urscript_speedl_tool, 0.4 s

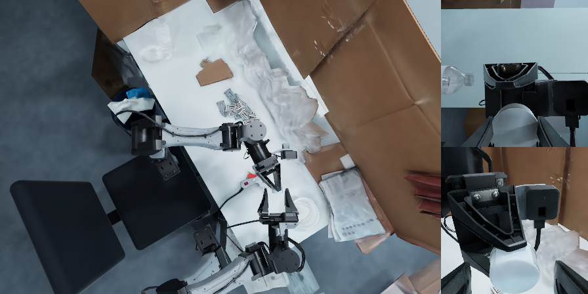R 170 755 -25, -1 1 100, 100 3 1, 62. L 169 751 -6, 44 1 -90, 2 -100 0, 33. Camera 1060, 0 99 15, 100 0 0

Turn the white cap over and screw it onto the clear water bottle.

speedl(in_tool([0.014, 0.002, 0.000, 0.00, 0.00, 0.00]), a=5) # right
rq_move(96) # right
speedl(in_tool([0.000, 0.000, 0.000, 0.00, 0.00, 0.00]), a=5) # left
rq_move(204) # left
